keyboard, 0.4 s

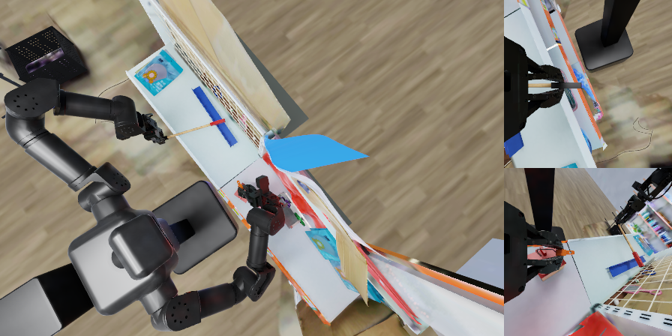R -53 1086 25, -59 73 35, 79 46 40, 17. L -470 1107 288, 0 100 0, -27 0 96, 16. Camera 1194, 0 99 12, 100 0 0

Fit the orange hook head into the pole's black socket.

R> a9 f9 w17 k1 j1 x17 L> q5 x16
